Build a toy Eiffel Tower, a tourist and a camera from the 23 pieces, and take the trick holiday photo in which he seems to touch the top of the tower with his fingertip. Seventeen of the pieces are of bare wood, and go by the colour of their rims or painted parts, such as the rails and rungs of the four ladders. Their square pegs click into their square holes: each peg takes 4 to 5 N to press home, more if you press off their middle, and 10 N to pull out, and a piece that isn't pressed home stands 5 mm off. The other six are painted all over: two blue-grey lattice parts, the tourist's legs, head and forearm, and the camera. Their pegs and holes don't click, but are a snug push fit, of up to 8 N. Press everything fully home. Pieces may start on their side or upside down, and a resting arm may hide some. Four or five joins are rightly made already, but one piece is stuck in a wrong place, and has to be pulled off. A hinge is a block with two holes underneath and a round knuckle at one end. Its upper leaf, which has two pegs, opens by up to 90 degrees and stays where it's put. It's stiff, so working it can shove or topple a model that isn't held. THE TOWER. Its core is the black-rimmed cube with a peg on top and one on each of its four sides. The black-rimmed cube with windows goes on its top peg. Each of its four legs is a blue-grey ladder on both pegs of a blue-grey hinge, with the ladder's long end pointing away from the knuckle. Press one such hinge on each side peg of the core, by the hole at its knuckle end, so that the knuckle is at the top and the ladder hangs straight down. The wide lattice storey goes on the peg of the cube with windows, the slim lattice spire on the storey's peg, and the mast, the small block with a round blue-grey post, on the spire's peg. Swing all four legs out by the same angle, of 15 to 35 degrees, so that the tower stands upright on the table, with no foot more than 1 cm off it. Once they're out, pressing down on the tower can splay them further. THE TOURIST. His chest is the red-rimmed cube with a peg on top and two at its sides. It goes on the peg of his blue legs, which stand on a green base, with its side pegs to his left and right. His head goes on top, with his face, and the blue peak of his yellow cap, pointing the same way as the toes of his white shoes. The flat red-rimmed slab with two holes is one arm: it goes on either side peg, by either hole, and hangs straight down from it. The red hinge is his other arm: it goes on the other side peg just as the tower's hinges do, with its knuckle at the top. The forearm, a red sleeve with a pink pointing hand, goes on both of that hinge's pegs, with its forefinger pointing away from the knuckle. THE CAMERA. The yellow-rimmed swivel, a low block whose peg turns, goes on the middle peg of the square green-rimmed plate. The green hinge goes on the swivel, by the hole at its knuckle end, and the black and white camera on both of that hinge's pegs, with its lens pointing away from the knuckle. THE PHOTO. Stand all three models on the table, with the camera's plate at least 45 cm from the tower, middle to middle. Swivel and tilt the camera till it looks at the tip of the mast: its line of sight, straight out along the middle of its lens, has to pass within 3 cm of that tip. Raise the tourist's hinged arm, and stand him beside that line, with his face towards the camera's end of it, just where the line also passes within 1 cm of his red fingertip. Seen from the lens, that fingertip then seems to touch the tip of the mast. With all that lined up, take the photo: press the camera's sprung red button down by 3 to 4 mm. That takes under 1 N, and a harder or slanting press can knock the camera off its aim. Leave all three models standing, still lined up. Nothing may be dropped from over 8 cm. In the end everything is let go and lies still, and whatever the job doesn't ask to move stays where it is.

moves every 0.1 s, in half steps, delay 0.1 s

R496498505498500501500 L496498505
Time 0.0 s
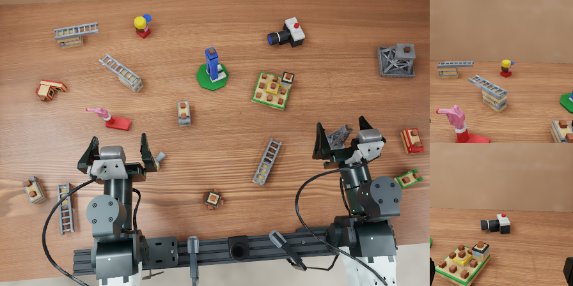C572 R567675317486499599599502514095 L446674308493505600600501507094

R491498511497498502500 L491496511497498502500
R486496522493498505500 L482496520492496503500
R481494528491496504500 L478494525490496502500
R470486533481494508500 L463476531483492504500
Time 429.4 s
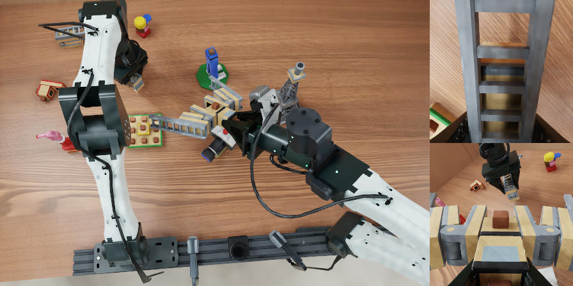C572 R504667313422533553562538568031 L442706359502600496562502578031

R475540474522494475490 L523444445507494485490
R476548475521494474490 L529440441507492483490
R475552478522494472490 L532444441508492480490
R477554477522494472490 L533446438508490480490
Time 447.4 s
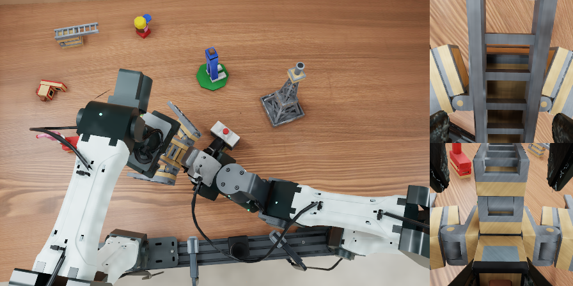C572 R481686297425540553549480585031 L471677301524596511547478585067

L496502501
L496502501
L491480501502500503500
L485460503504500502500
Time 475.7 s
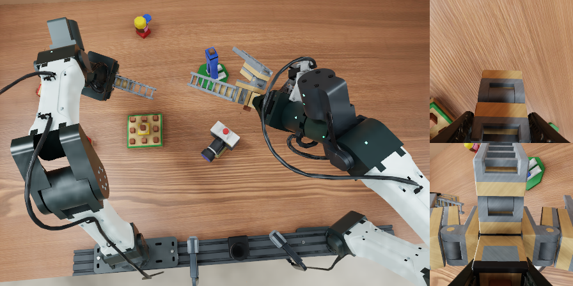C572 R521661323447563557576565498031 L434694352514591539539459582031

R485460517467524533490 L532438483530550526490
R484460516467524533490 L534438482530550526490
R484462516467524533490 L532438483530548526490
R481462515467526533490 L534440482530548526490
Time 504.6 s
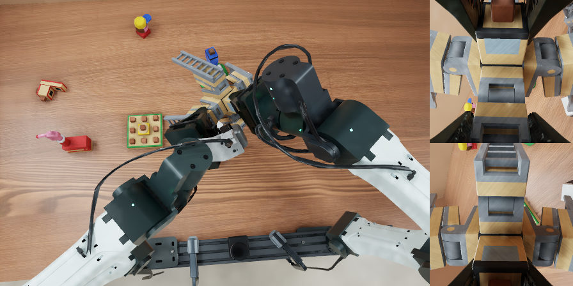C572 R508651318445568549545573449031 L495655311528543586544574449031

R502496503 L498496501
R502496503 L498496501
R501496502 L498496501
L498496501
L498496501
R501496502 L498496501
R501496502 L500496500
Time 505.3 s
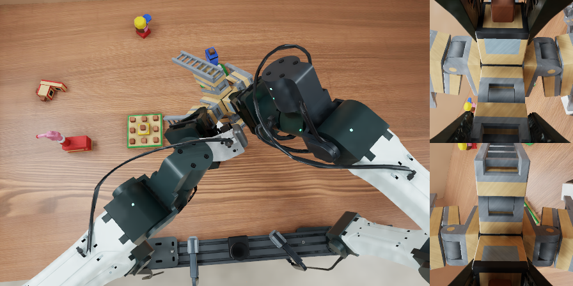C572 R508651318445568549545573449031 L495655311528543586544573448031

R502498503 L500496500
R502496503 L498496501
R501496502 L498496501
R499496503 L500496500
R501496502 L500496500
R501498502 L500498500
R498500501 L499500498
L497500499500500500538
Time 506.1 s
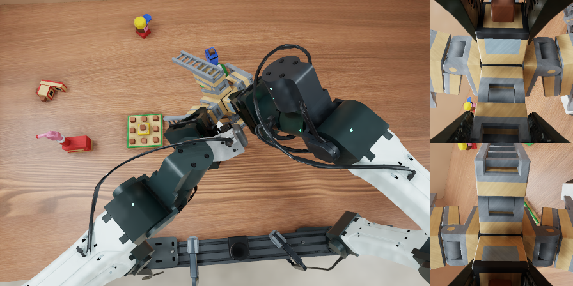C572 R508651318445568549545573449031 L495655311528544586544573448031

L497500499500500500538
L500500500500500500523
R496500498
R495498496
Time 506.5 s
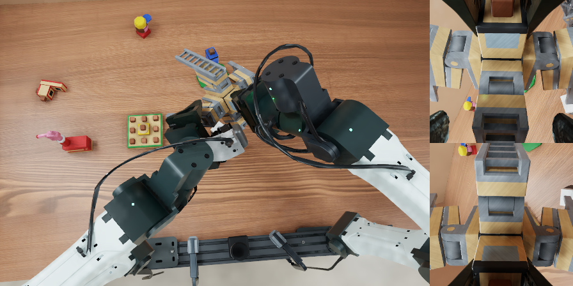C572 R508652319447568551545573449031 L495655311528544585544573448068

R497498495
R497498495 L496492491
R497498495 L493484483502500499500
R497496495 L488474469
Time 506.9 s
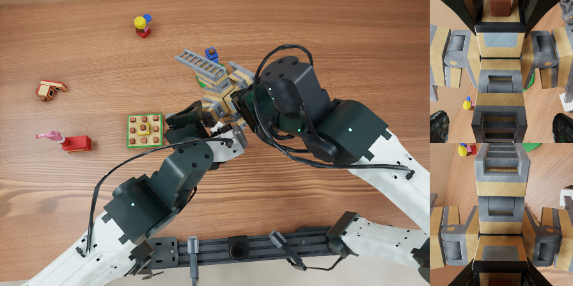C572 R508652319447568551545573448031 L495656310528545585542573447068

R495496496 L483466461505498494500
R494496495 L480466458504496495500
R494496495 L479468463504494495500
R509494489496496505490 L482466474502500499500
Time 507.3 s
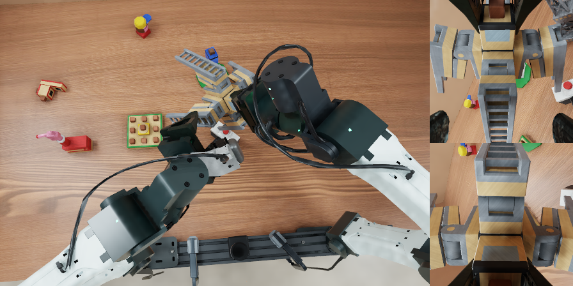C572 R508652319447568551545573449031 L493651302530545584542573446068

R523492484496496508490 L483464483499504503500
R545488474495496511490 L491462487495512511500
R564480463496498512490 L503464486491520516500
R572474453500496514490 L512470489491526518500
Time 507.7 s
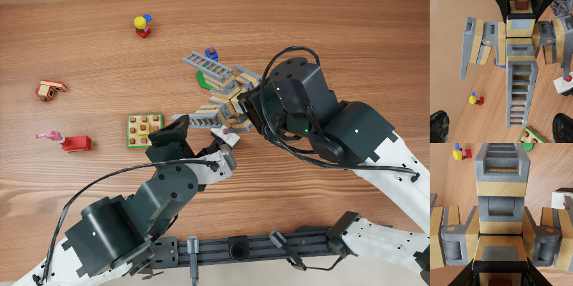C572 R515653318448569551542572445031 L489643299531547583538574444068

R571476448501494516490 L518474490490532521500
R560484449500492514490 L516476489491532518500
R553494444502490513490 L521474488493534517500
R552500438503490515490 L523476487493536517500
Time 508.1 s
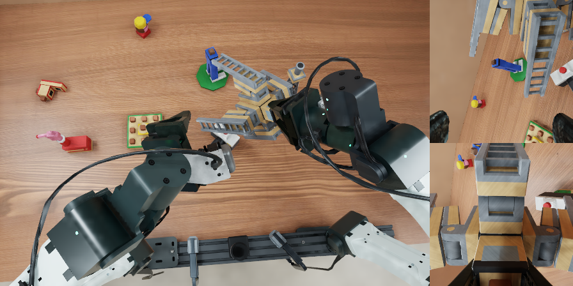C572 R528651312446565553536575445031 L490638297535554576525573437068

R552502435503490515490 L522478490493536517500
R547502431506490515490 L525480490491538516500
R540508428509488513490 L528480491492540513500
R533514428509486513490 L528482491492540513500
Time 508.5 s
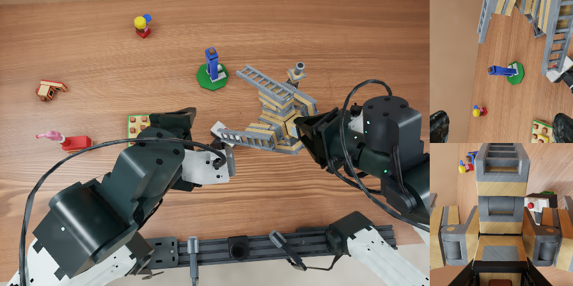C572 R540653303445561557530578445031 L491633296541561568509572431068

R528514435521482505490 L533478492492546513500
R522512441532478497490 L538476491490550514500
R512508458537474487490 L544474494491556511500
R503500473538472478490 L548476496491560508500
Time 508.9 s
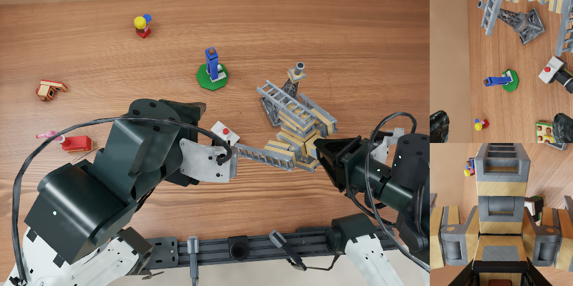C572 R549657294446554565532584456031 L495628296547568556490567426068

R497494485538470474490 L551478496492560503500
R500494490537472472490 L555482498493562500500
R504492495538474471490 L556484500495562496500
R504490495539474468490 L558484503495562493500
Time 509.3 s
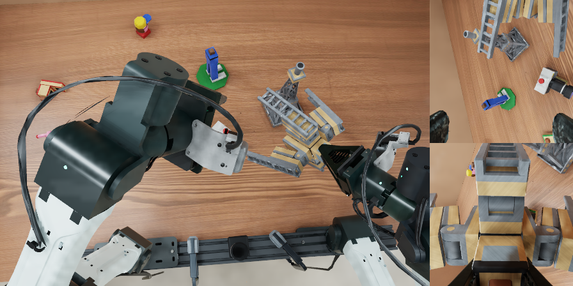C572 R551657294449551570548584473031 L501625298556573538469561427068

R500490493539474468490 L563490507496560491500
R500490493538474467490 L566494510495560486500
R501490494537476465490 L569500515496558481500
R502490496537476465490 L571502519497558475500
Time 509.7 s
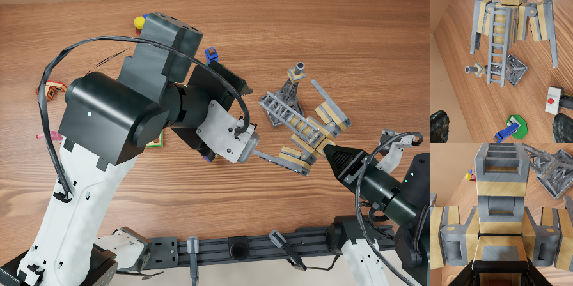C572 R553657294453548574564576491031 L510624302566572519453560435068

R503492498535478463490 L576512522499554474500
R503492498534480464490 L580518527499550471500
R497490495526480475490 L560514517498538477500
R501490497527484472490 L556522503497526482500
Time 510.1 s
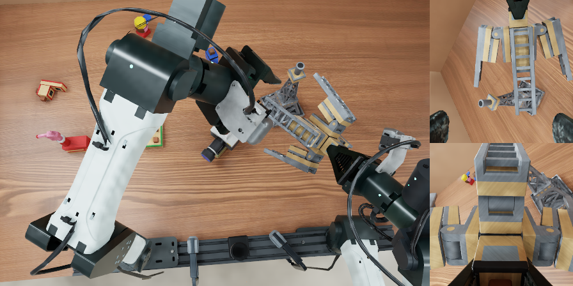C572 R556657295458545579577564505031 L521628308575566503446564445068

R502490499527482469490 L557526495498518487500
R500490500528480463490 L547534487494514492500
R500490500530478460490 L532534483488508496500
R496490501530476460490 L517524486488504496500
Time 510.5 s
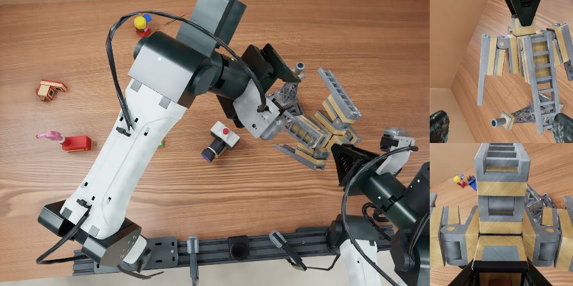C572 R558656296461543582586548516031 L528631310579562501446569452068

R496488501530476460490 L510516486489502498500
R494486502530476460490 L505510487491502497500
R494486502530476460490 L504508488493504497500
R493486500529476458490 L502508489493504497500
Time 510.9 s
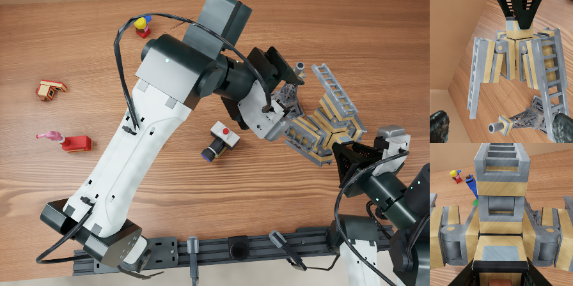C572 R559655297462539584592527529031 L529632310579562501447569450068

R490488500529474458490 L501508487493504497500
R492486498529476458490 L501508487493504497500
R489486498529474458490 L501508487493504497500
R489484498530474460490 L501508487493504497500
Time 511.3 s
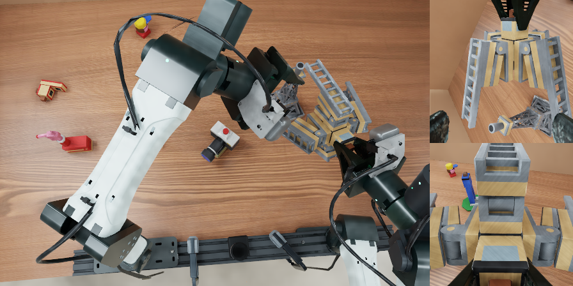C572 R559654298463536585592503539031 L529632310579562501447569450068

R487484499530474460490 L501508487493504497500
R484484499530474460490 L502504489495504496500
R484484499530474460490 L502498492
R486486497529476458490 L501496494
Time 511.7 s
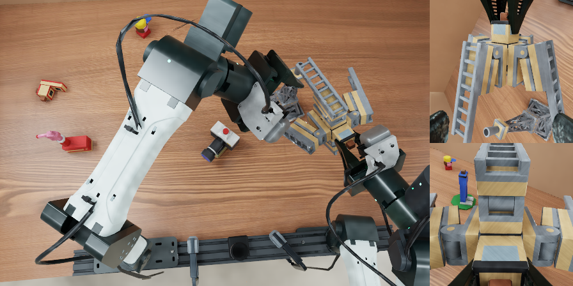C572 R559652300462532587586478546031 L530633309579561498446567449068

R487486499529476458490 L501496494
R487484499529476458490 L499496496
R487484499529478458490 L501496497
R486484497528478459490 L501498497
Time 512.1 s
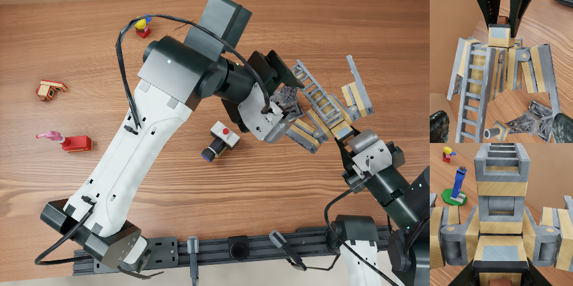C572 R559651301461529588573452548031 L530633308579561498447568449068

R487486499528478459490 L501498497
R488486501529480461490
R484486501528478463490 L499498496
R477488499518478477490 L501498497
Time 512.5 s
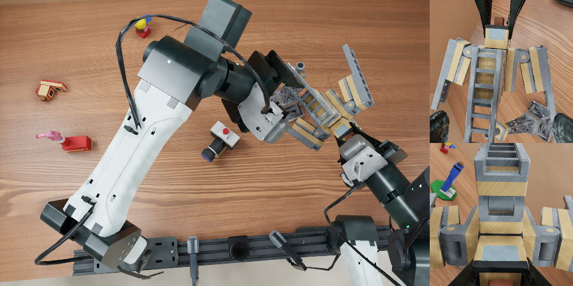C572 R559649302461526588560434545031 L530633308579561498447568449068

R472490495510478490490
R468492496504478502490
R463494496500478507490
R468498496498480508490
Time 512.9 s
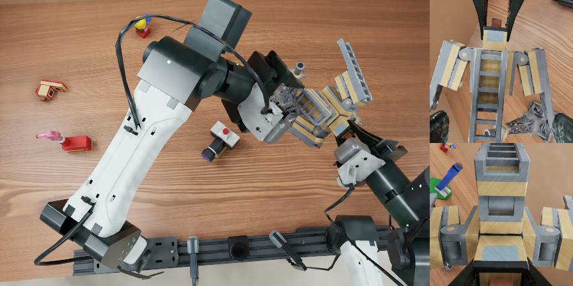C572 R557648303457523587554429545031 L530633308579561497447568449068

R469500494497482509490
R471498496497484509490
R472498495497484509490
R479498495496488508490
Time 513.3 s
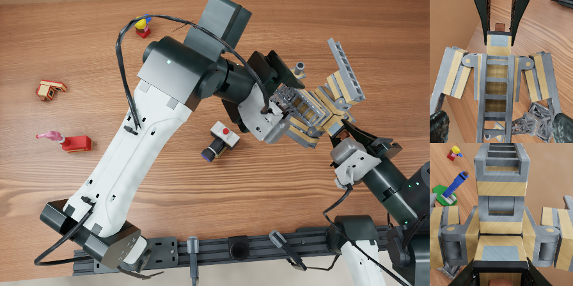C572 R554648303453523585553430548031 L530633308580560497447568449068

R484500494497490507490
R484498494497490507490
R484498494497490507490
R484496494499490506490
R484496494499490506490
R484496494499490506490
R484496494497490507490
R484496494497490507490
R485498493499492506490
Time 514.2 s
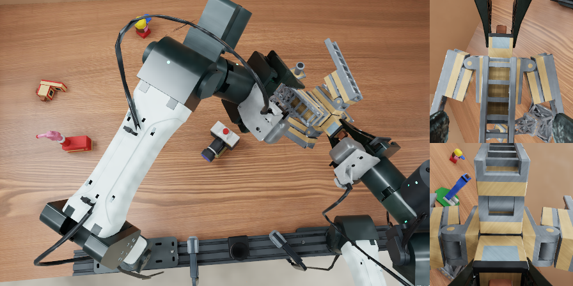C572 R554648303452523585554431549031 L530633308580560497447568449068

R488496494499492506490
R488496494501494504490
R489496495499494503490
R492496496499494503490
